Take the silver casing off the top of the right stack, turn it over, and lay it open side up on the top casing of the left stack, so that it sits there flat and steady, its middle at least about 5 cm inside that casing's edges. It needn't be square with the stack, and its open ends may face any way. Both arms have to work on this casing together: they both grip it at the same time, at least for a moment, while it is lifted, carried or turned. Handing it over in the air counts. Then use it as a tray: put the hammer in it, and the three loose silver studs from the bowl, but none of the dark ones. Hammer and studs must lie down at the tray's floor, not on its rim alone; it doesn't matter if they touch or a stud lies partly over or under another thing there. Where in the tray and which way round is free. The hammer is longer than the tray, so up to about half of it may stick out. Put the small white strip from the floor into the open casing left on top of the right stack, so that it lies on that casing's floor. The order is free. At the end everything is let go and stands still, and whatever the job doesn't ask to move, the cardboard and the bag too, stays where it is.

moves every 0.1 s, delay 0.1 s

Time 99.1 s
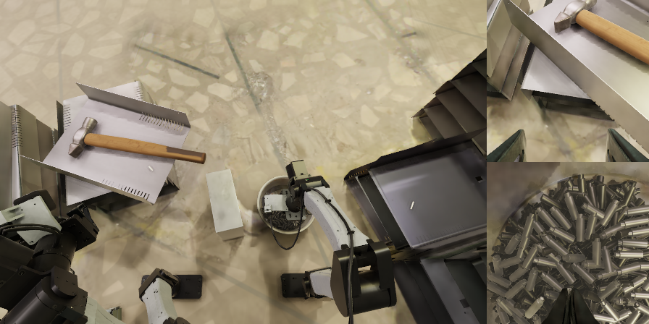C566 R535711292482598496493502600003 L407626275460560569587500550055

R500497503
R500498502
hold
hold
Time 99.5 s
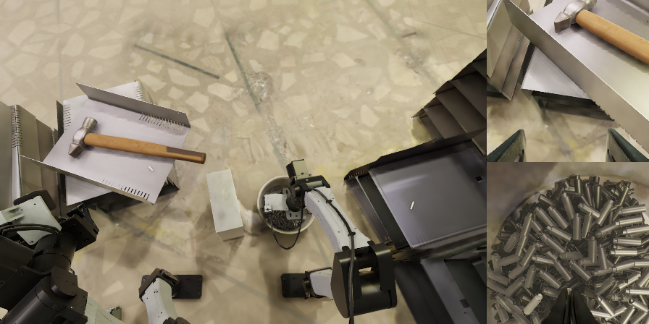C566 R535710293482598498493501600003 L407626275460560569587500550055

hold
R500496501
R500492501
R496480502501501501498
R492470501501502503498
R483456501501504506498
R475447501500506508498
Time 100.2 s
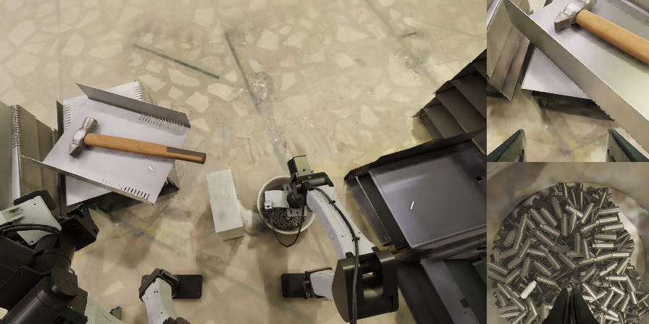C566 R534703296481598501494497600003 L407626275460560569587500550055

R467441500498508511498
R462440498497510512498
R460441497496511514498
R459442497496512514498
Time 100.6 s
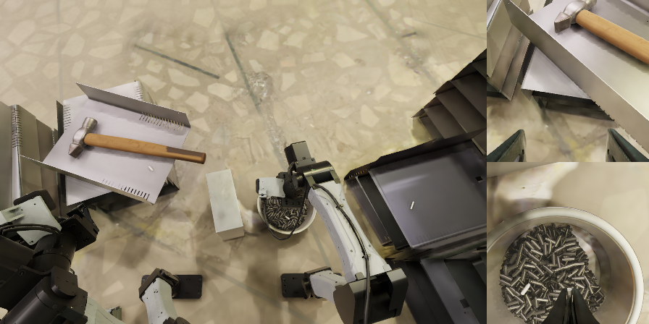C566 R527685300473596508498492600004 L407626275460560569587500550055

R456444499496513515498
R452448500496513515498
R448457502495513515498
R445464505494513515498
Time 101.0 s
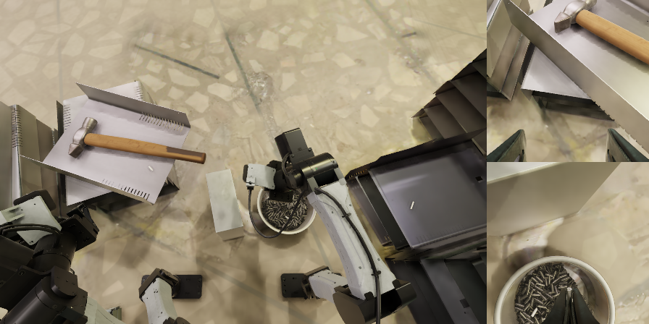C566 R512661301458590515509488599004 L407626275460560569587500550055

R448474506494512513498
R451480507495511512498
R452487508497511511498
R450489511499511511498
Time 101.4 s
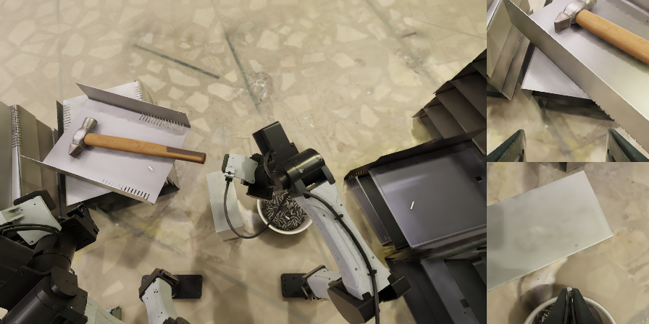C566 R499652300450585516517491598004 L407626275460560569587500550055

R448489514501511511498
R447491517502512511498
R446493518503512511498
R446495518504512511498
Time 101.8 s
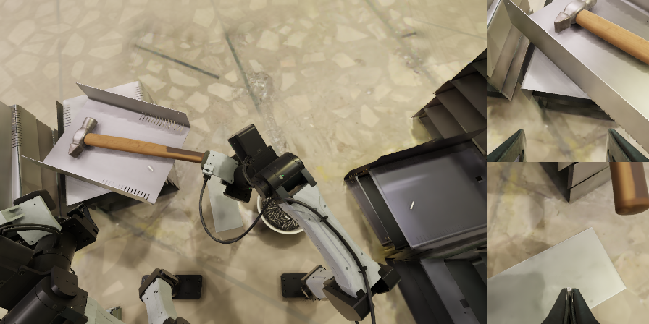C566 R484648300444581519525495597004 L407626275460560569587500550055

R444496519505512511498
R443496520505512511498
R443497520505512511498
R443498521505512512498
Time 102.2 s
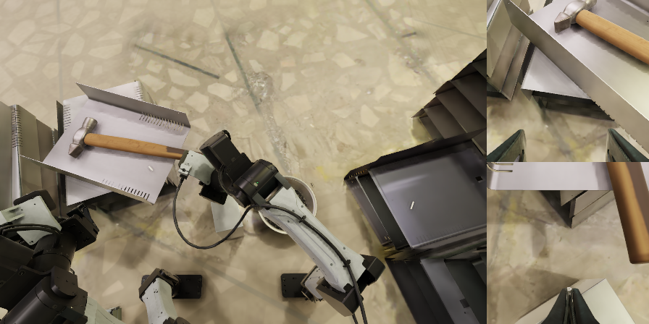C566 R470649300440577523532496595004 L407626275460560569587500550055

R443499521506511513498
R443499521506511514498
R442499522506510515498
R441499522505509516498
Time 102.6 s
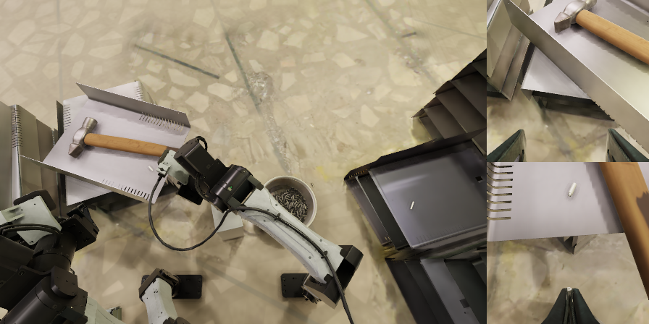C566 R456651302437572529538496592004 L407626275460560569587500550055

R443500523505507516498
R445500523505506516498
R449502522505505514498
R451503520504504512498
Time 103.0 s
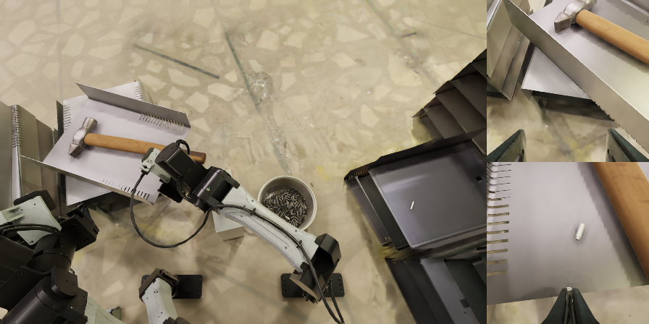C566 R442655306432566532542499591004 L407626275460560569587500550055

R456504518504504510498
R460505516504503508498
R468504513504503507498
R473502511503503506498
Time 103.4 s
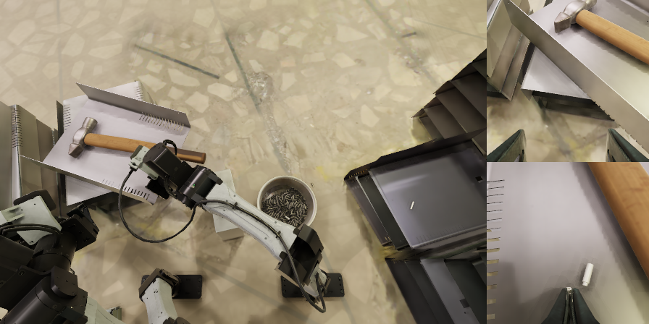C566 R433659310430563533543500590004 L407626275460560569587500550055

R480500509503503506514
R484500507502503505506
R486501506502502505500
R486500506502502505500
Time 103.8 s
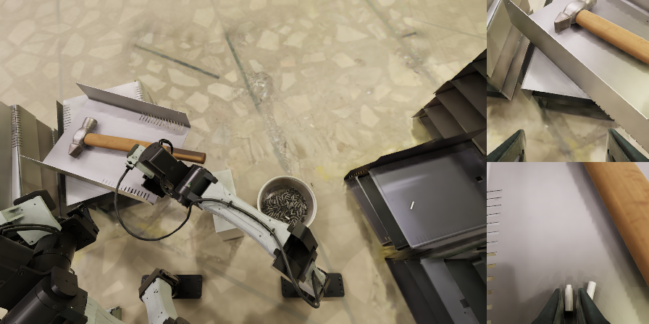C566 R430659311429562534543500590010 L407626275460560569587500550055

R486500505502502504500
R486501505502502504500
R488500505502502504500
R495496503502502504513
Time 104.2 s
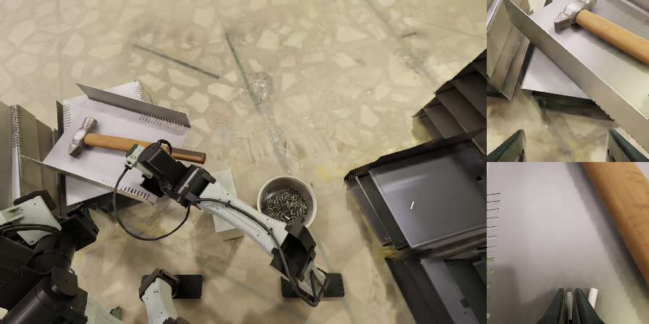C566 R428660311429561535544500590008 L407626275460560569587500550055

R502493501502501502513
R514489496501501501508
R525485492
R537480487500500498500
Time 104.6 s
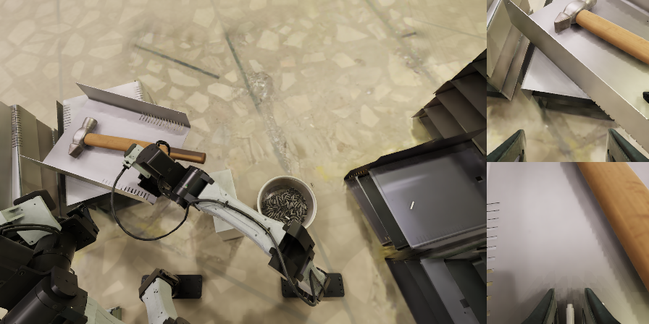C566 R427659312428559536545500589020 L407626275460560569587500550055

R545474483499500497500
R549475481498500496500
R553481482497500493500
R555490483495500490500
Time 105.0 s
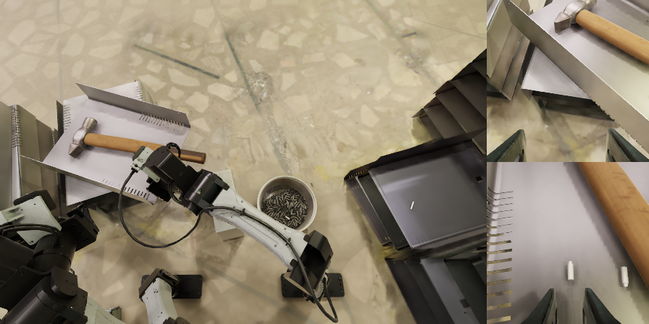C566 R436654307429560536546500589020 L407626275460560569587500550055

R555496483494500488500
R557500483492499487500
R558501483492499487500
R560501483492498487500
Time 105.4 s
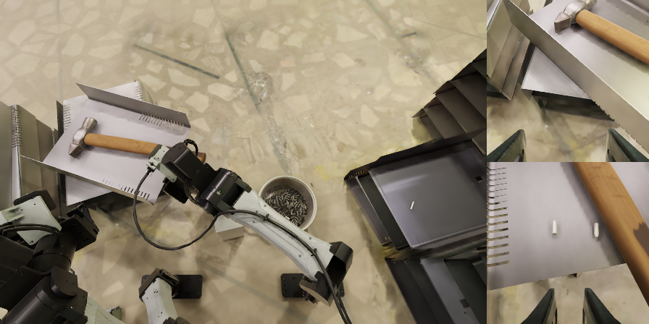C566 R451649305435567536548501588020 L407626275460560569587500550055

R559500483492498488500
R559500483492498488500
R559501483491497488500
R558502483491497488500
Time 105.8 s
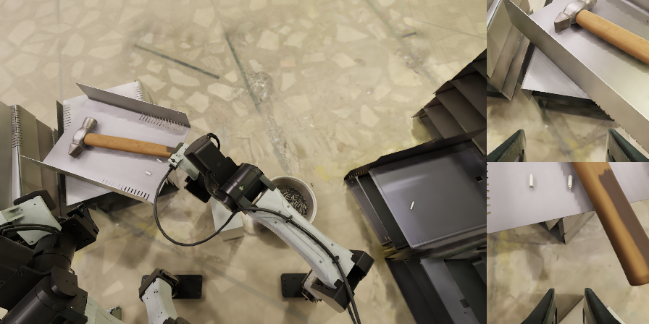C566 R466649304443576532550501586020 L407626275460560569587500550055

R558500482492497489500
R557500481493497489500
R556500480493497489500
R555504479493497489500
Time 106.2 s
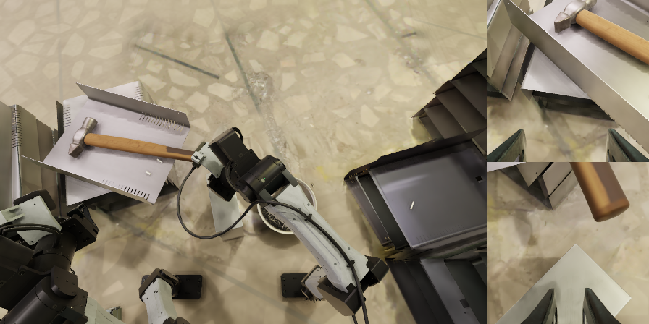C566 R480650303451583528552502585020 L407626275460560569587500550055

R554508479492497489500
R553513478492497488500
R552518477491497488500
R550524476490497487505
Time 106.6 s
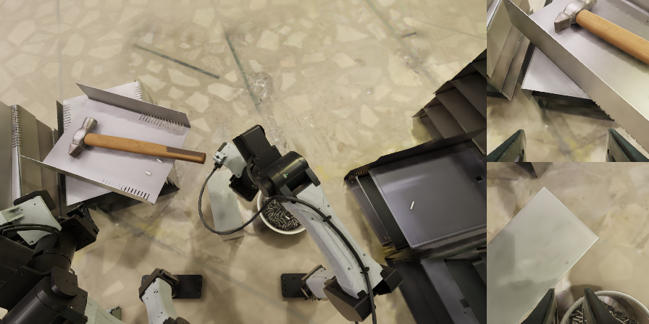C566 R495651303460588525554500584020 L407626275460560569587500550055

R549526476490498487505
R546529476491498487500
R544530476491498487500
R542531477491498487500
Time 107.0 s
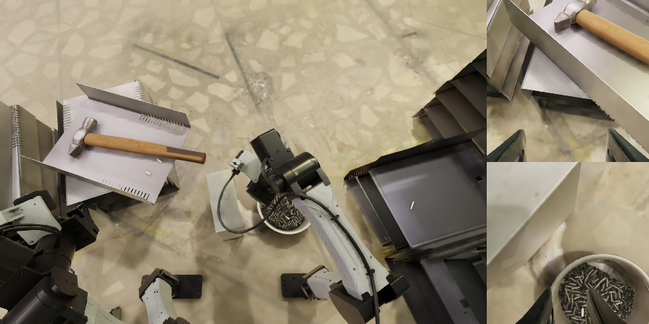C566 R509661299472594518555501584025 L407626275460560569587500550055

R540532478491499487500
R538534478491499487500
R536535478491499488500
R534534480492499489500
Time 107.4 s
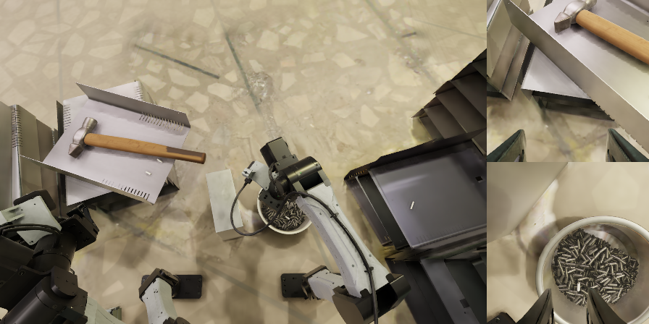C566 R519672295484598509556501583025 L407626275460560569587500550055

R532534482493499489500
R531534482493499489500
R531535482493499489500
R531535483493499489500
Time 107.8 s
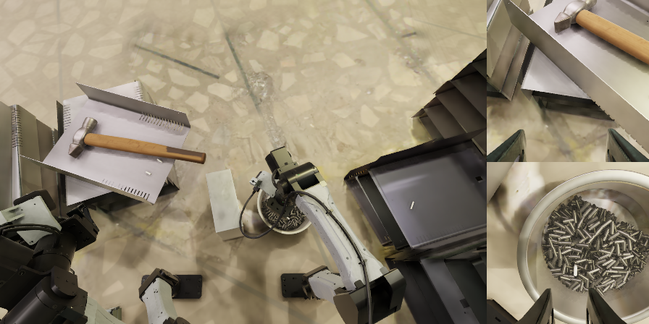C566 R527684292495600502558501582025 L407626275460560569587500550055

R529533484494499490500
R522522486496499493500
R518520488497499495500
R515519490499499496500
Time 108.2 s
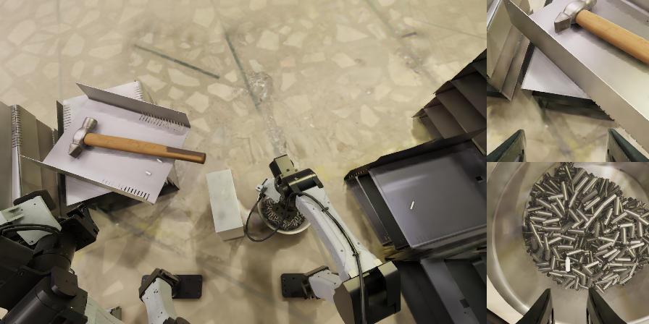C566 R534694290503600499559499581025 L407626275460560569587500550055

R514520489499499496500
R512515489499498497500
R509511491500498499500
R508509491
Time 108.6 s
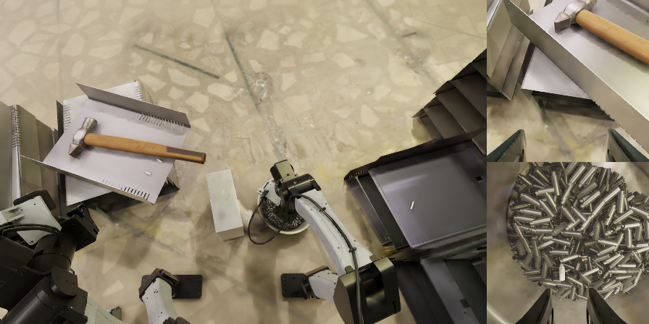C566 R536700290506600500559497581025 L407626275460560569587500550055

R507509490500499500500
R507508490
R507508490500499500500
R507505489
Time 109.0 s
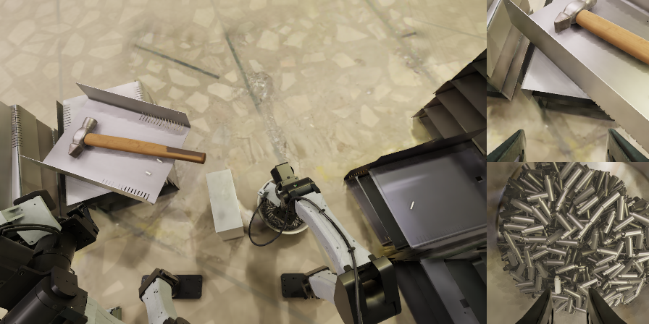C566 R536704291505600503559494581025 L407626275460560569587500550055

R507505489
R506504489499499500500
R507504488
R507502487
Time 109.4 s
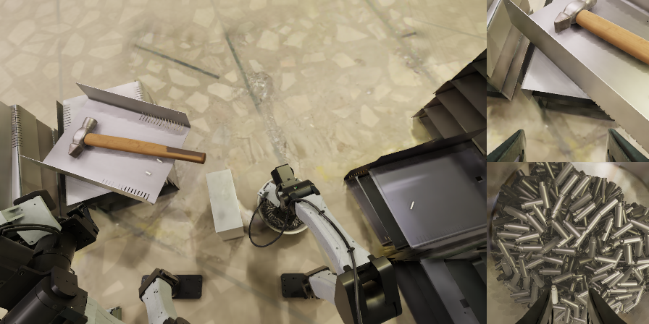C566 R536706292504600506559493581025 L407626275460560569587500550055

R507500487497499499500
R507500486497499499500
R507500486496499499500
R508500485496499499500
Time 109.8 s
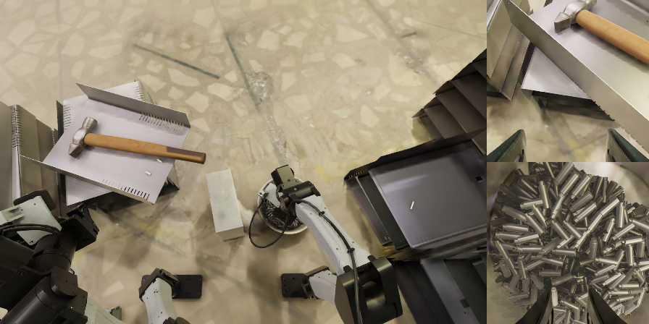C566 R536706292504600507559492580025 L407626275460560569587500550055

R507499487496499499500
R505500489496499499500
R502500492497499499500
R501501495
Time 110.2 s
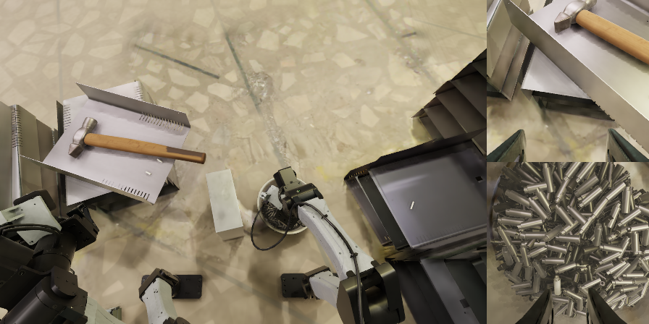C566 R537706289504600505558493581025 L407626275460560569587500550055

R500501498
hold
hold
hold
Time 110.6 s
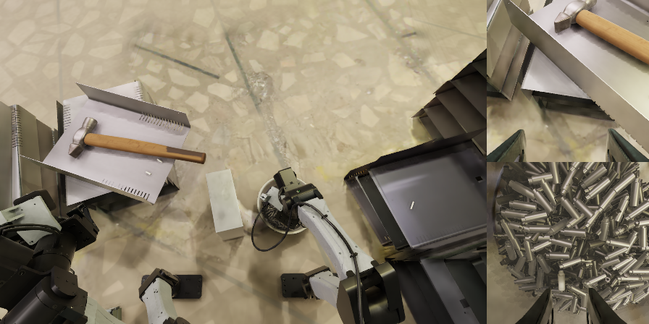C566 R538706288505600504558494581025 L407626275460560569587500550055

R500503500499500500500
R500505499497500499500
R500506499497500499500
R501509498496500498500
R501510497495500498500
R501509498496500498500
R501510497495500498500
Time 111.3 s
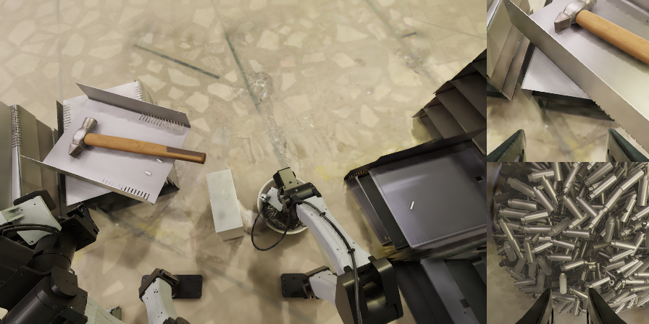C566 R538708288506600501558496581025 L407626275460560569587500550055

R501510497495500498500
R501509497495500499500
R501510497495500498500
R501510497495500498500
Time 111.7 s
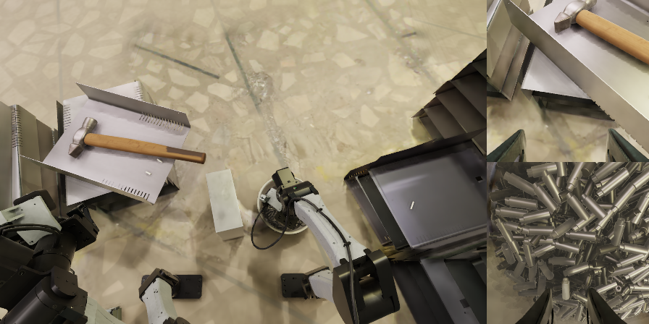C566 R538710287507600497558498581025 L407626275460560569587500550055

R501510497495500498500
R501510497495500498500
R501510497495500498500
R500500500500500500500
